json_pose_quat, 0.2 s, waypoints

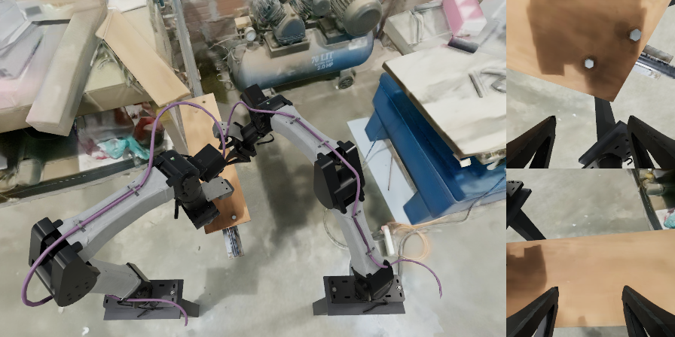R 371 77 861, -24 75 -61, 97 23 -10, 56. L 188 133 872, 1 -2 -100, -82 -58 0, 63. Camera -90 -15 1625, 47 1 -88, -2 -100 -2
{"right": {"position": [0.371, 0.077, 0.861], "rotation": [0.372, -0.574, -0.691, -0.236], "gripper": 0.056}, "left": {"position": [0.188, 0.133, 0.872], "rotation": [0.007, 0.888, -0.460, 0.012], "gripper": 0.063}}

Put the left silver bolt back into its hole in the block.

{"right": {"position": [0.371, 0.073, 0.906], "rotation": [0.385, -0.537, -0.697, -0.278], "gripper": 0.063}, "left": {"position": [0.196, 0.125, 0.882], "rotation": [0.040, 0.881, -0.465, 0.074]}}
